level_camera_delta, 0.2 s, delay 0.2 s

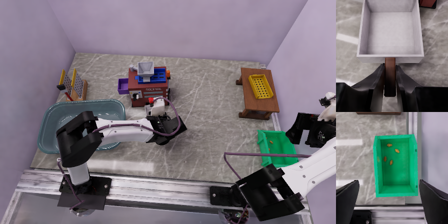R 464 604 261, 5 71 70, 100 1 -8, 85. L -45 782 393, -18 57 80, 98 1 21, 14. Camera 849, 1 87 50, 100 -1 0

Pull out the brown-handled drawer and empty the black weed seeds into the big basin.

R500500500500500500501 L503496507499501499486
